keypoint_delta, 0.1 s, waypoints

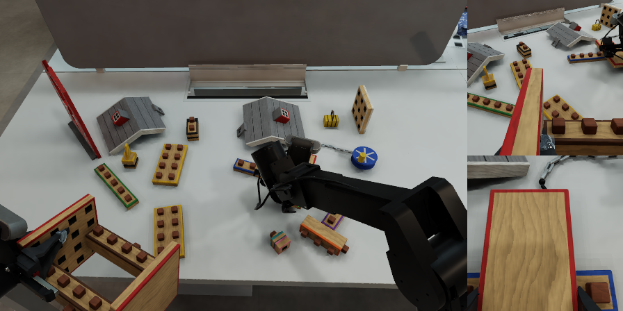R 126 670 487, 26 70 66, 93 1 -37, 63. L -293 480 252, 47 31 83, 87 1 -49, 16. Camera 701, -3 77 64, 100 3 0

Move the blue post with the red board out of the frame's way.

R507465501538500484462500515 L501499501485501508512502492
